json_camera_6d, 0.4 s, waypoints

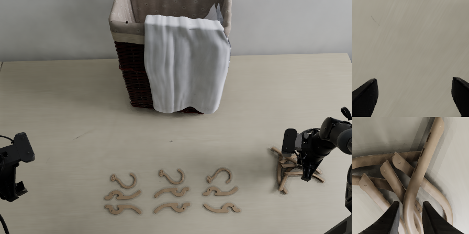R 393 142 859, -1 48 88, 40 -80 44, 24. L -431 166 738, -3 46 89, 54 75 -38, 79. Camera 855, 1 -48 -88
{"right": {"position": [0.393, 0.142, 0.859], "rotation": [-0.917, -0.354, 0.184, 0.399, -0.805, 0.440], "gripper": 0.024}, "left": {"position": [-0.431, 0.166, 0.738], "rotation": [0.842, -0.469, 0.268, 0.539, 0.753, -0.378], "gripper": 0.079}}

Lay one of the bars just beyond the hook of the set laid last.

{"right": {"position": [0.392, 0.148, 0.864], "rotation": [-0.913, -0.358, 0.195, 0.408, -0.799, 0.442], "gripper": 0.024}, "left": {"position": [-0.431, 0.166, 0.738], "rotation": [0.843, -0.467, 0.268, 0.538, 0.754, -0.378], "gripper": 0.080}}
